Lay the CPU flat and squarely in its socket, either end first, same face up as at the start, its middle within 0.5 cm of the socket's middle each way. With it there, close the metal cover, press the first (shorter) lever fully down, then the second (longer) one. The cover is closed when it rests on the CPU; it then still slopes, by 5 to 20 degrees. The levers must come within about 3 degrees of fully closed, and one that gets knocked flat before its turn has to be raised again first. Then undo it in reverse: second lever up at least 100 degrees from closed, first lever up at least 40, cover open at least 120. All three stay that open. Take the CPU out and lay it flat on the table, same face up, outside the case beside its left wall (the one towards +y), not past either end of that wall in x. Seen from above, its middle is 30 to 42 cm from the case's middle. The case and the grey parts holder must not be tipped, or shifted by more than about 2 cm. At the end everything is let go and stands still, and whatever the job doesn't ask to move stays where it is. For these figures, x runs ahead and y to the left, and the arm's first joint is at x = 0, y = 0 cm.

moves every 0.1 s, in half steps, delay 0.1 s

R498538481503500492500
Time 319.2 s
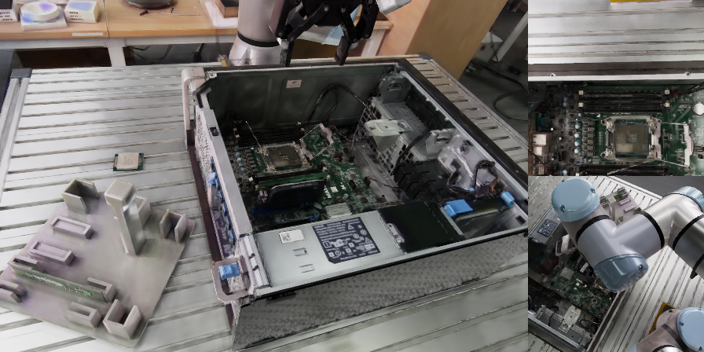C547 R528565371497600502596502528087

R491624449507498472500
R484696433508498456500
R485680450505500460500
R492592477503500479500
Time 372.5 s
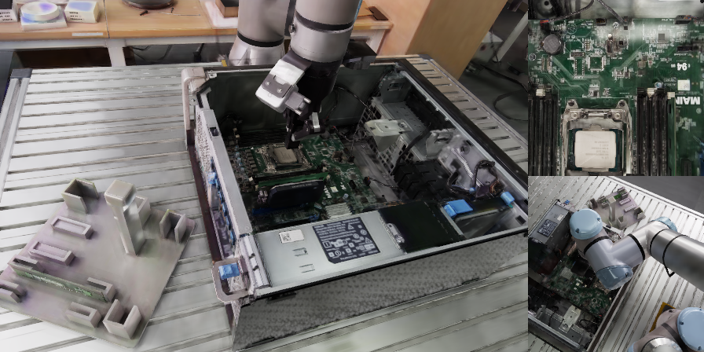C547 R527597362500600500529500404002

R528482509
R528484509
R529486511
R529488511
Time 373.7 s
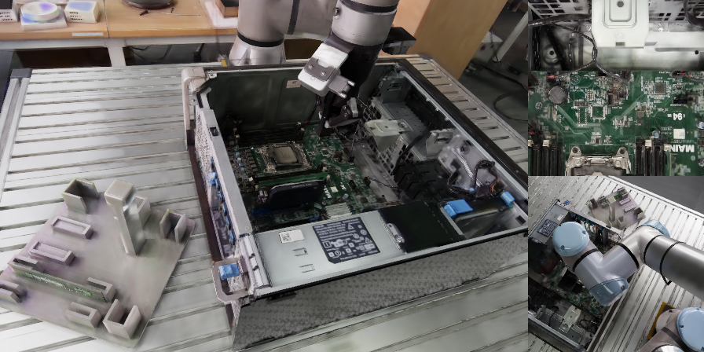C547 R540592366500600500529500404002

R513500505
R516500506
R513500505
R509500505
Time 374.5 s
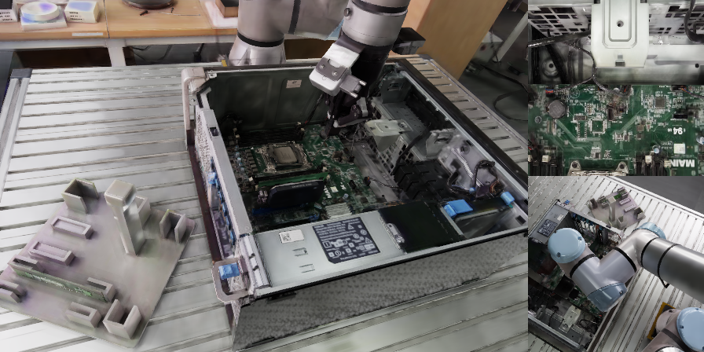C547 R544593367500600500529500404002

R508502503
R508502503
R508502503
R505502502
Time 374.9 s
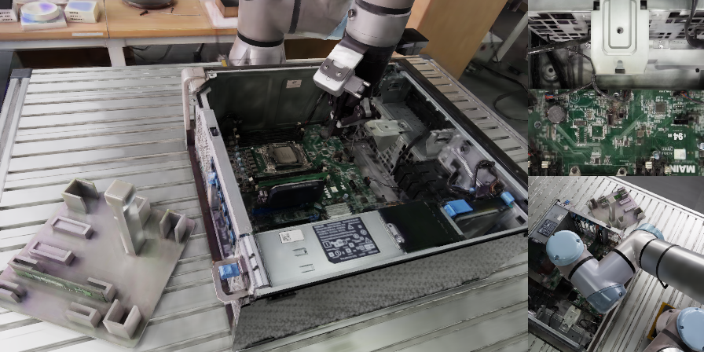C547 R545593367500600500529500404002

R505502502
R503500501500500500514
R501500502500500500510
R501500502500500500510
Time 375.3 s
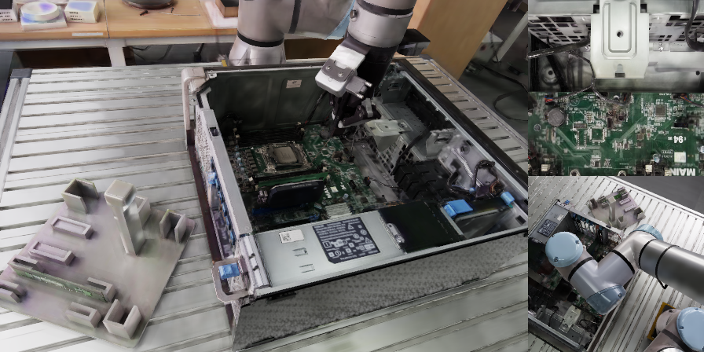C547 R546593367500600500529500404007

hold
hold
hold
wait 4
R500492500500500500540
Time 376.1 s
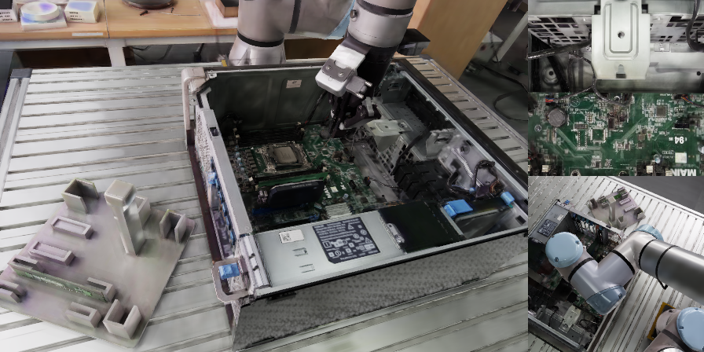C547 R546593368500600500529500404011

R500484500500500500540
R499486498500500500540
R499492498500500500540
R499498498500500500540
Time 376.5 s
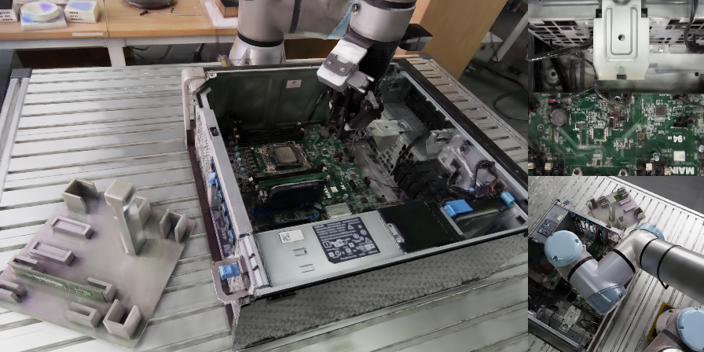C547 R546591368500600500529500404044

R500500500502500499536
R500500500500500500524
R500500500500500500511
hold
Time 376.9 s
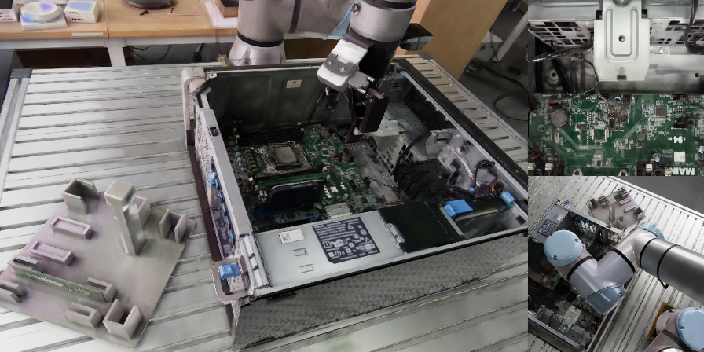C547 R546591367500600500529500404087

hold
R480522505
R439570516
R405608533
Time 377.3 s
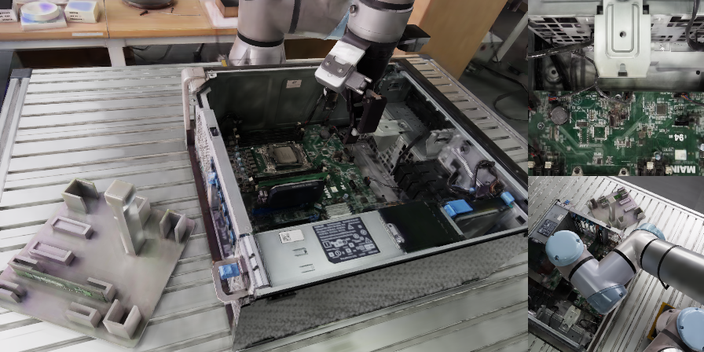C547 R544594368500600500529500404087

R416596537
R456550525
R487512506
hold
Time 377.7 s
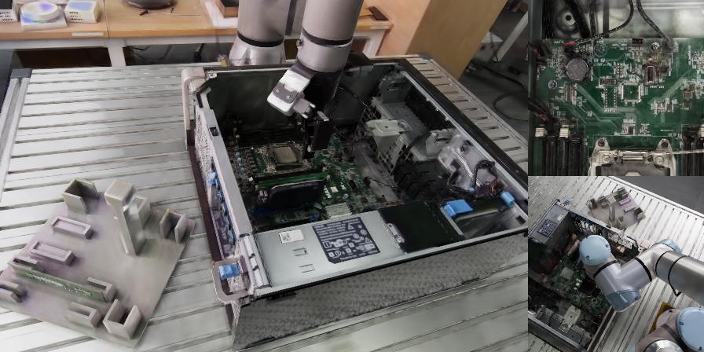C547 R532608373500600500529500404087

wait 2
R500510500
R500518500
R501524502
R501520502
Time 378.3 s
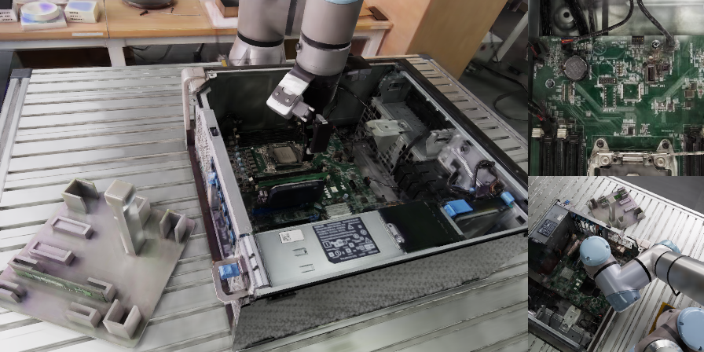C547 R531609373500600500529500404087

R501520502
R500518500
R500516500
R500514500
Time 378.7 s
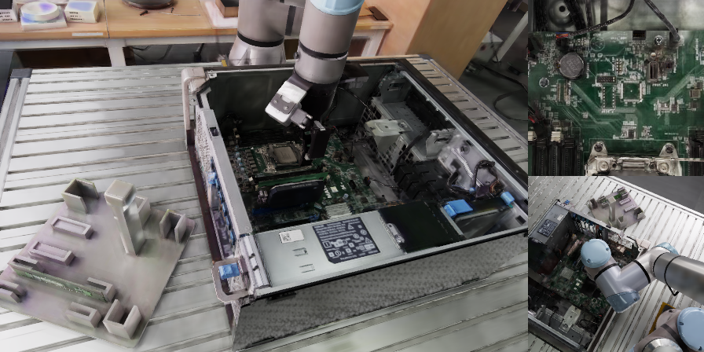C547 R531613373500600500529500404087

R499512503
R499510503
R501508502
R500508500
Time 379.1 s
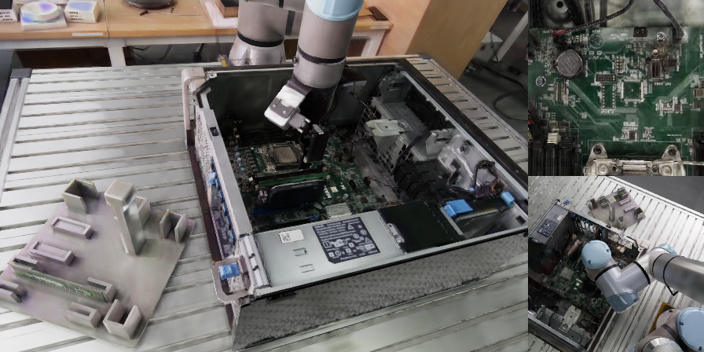C547 R531615373500600500529500404087

R500510500
R501510502
R501508502
R501506502
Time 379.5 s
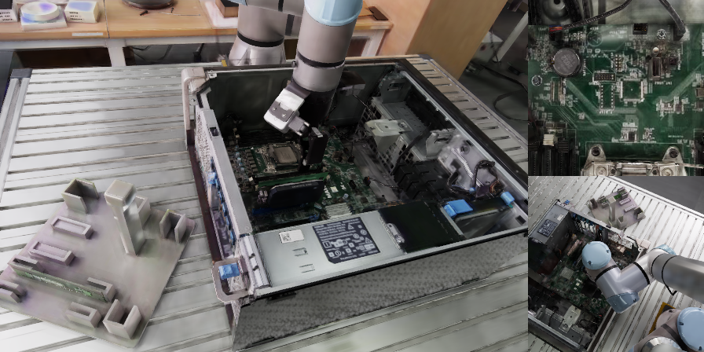C547 R531616373500600500529500404087

R500506500
R500508500
R500506500
R501506502
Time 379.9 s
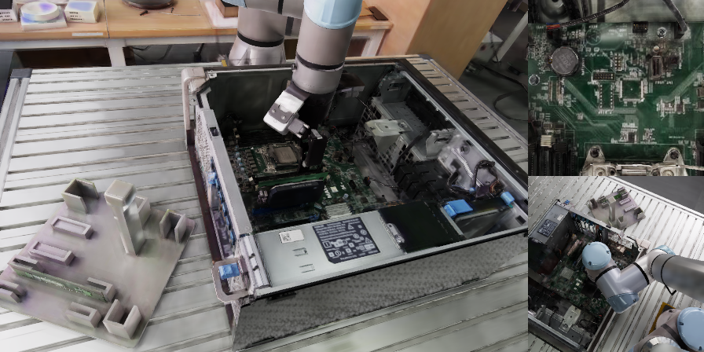C547 R531617373500600500529500404087

R501506502
R502506499
R501502497
R503500496
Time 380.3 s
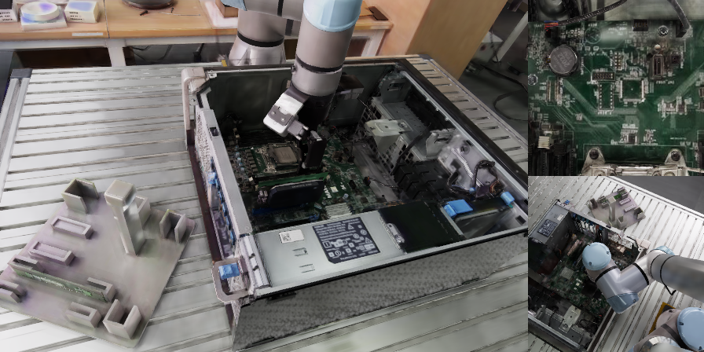C547 R531618373500600500529500404087

R502500495
R502500495
hold
hold
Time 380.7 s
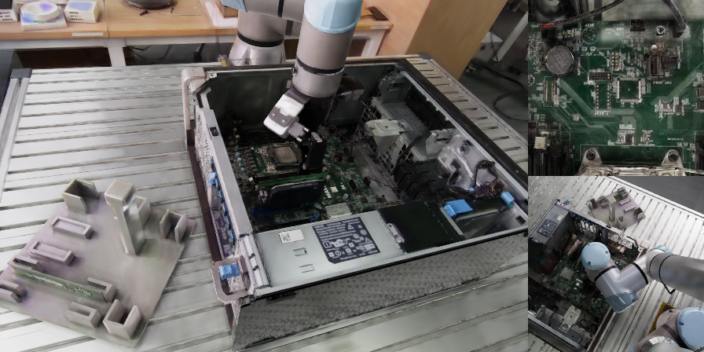C547 R532618373500600500529500404087

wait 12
R501496497
R500488496
R498478496
R496470495
R495468494
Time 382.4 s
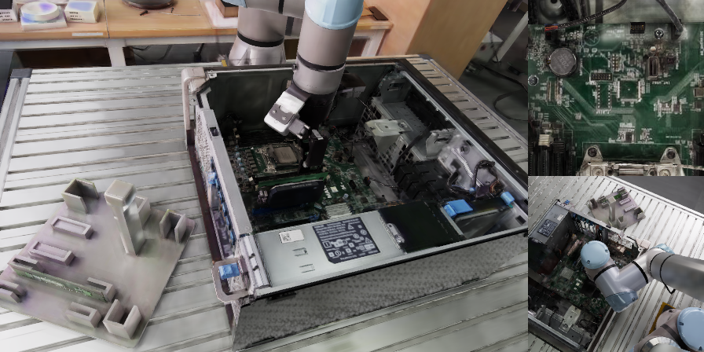C547 R531616373500600501529501404087

R490470494
R490472494
R485472492
R485472492
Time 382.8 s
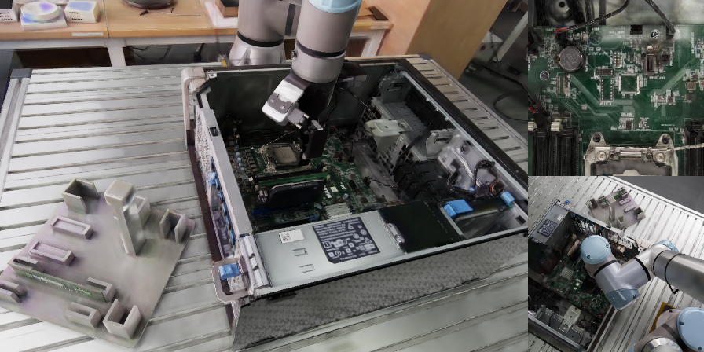C547 R530611372500600501529501404087

R482474491
R481476491
R478478491
R477480489
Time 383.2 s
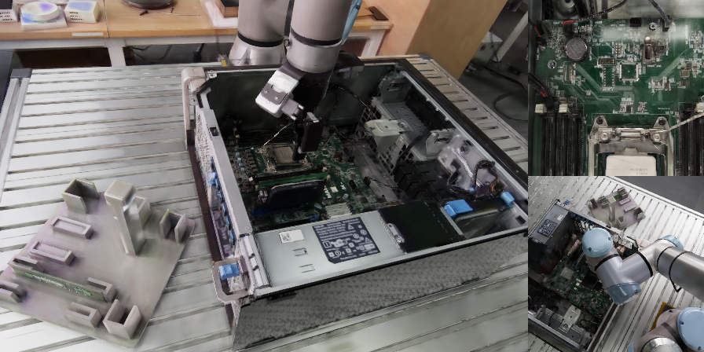C547 R527606371500600500529501404087

R477484489
R474484488
R482490491
R482492491
